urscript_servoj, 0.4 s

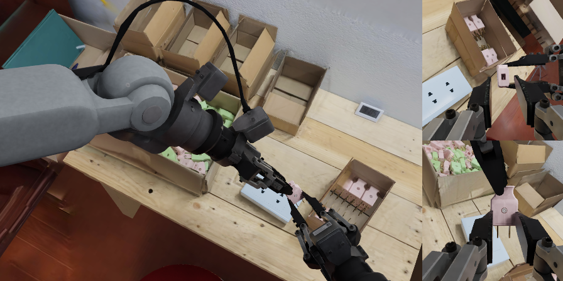R joints 18 48 -102 88 63 23 11, 566 -33 162, 59 69 -42, 80 -52 28, 25. L joints -9 -53 65 -73 -98 35 20, 569 -3 182, 13 -73 -67, -57 -60 55, 24. Camera 318 3 837, 38 19 -91, 45 -89 0
servoj([0.3188, 0.8406, -1.7804, 1.5440, 1.0990, 0.4067, 0.1874]) # right
rq_move(193) # right
servoj([-0.1534, -0.9220, 1.1307, -1.2709, -1.7134, 0.6044, 0.3510]) # left
rq_move(195) # left

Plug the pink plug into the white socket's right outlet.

rq_move(255) # right
servoj([-0.1998, -0.9589, 1.2331, -1.2486, -1.7731, 0.5476, 0.3511]) # left
